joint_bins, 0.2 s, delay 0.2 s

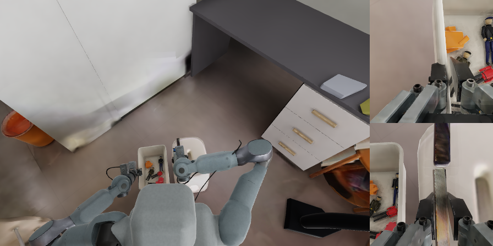R joints 25 58 -74 127 137 5 79, 405 -22 389, 50 7 -87, 13 -99 0, 15. L joints 75 -26 -5 -127 -96 22 -48, 367 237 257, 52 -13 -84, 8 -98 20, 8. Camera -6 -44 1542, 49 -1 -87, -1 -100 1

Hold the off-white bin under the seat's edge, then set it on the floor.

131 109 122 133 123 118 118 0 132 128 132 140 138 124 145 0
